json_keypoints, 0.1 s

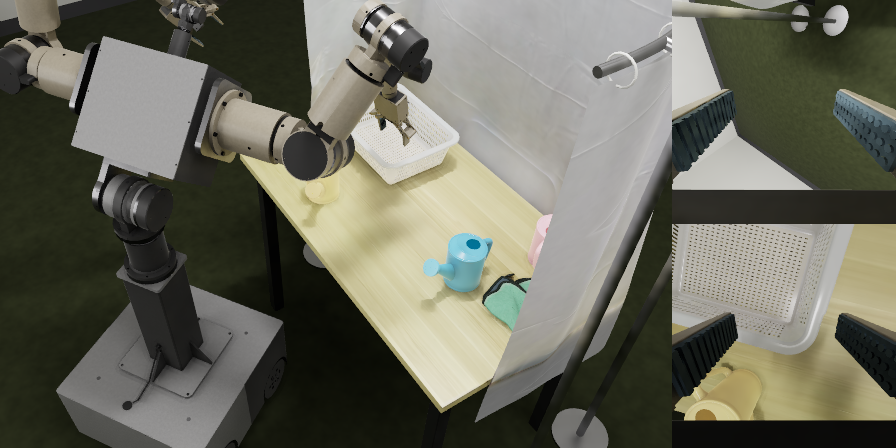R 544 -469 180, 29 -2 -96, -33 -94 -8, 75. L 600 128 314, 60 -18 -78, -65 47 -60, 75. Base. Camera -847 -937 1349, 63 29 -72, 42 -91 0
{"right": {"points": [509.1, -466.0, 294.5, 559.9, -424.0, 183.6, 528.8, -513.5, 176.2]}, "left": {"points": [527.7, 148.9, 407.4, 568.9, 150.3, 285.1, 630.6, 105.5, 342.6]}, "base": [0.0, 0.0, 0.000]}

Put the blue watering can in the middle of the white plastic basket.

{"right": {"points": [509.6, -470.3, 295.8, 560.6, -428.1, 184.9, 529.2, -518.1, 177.4]}, "left": {"points": [527.8, 148.8, 407.5, 568.9, 150.2, 285.0, 630.7, 105.3, 342.6]}}
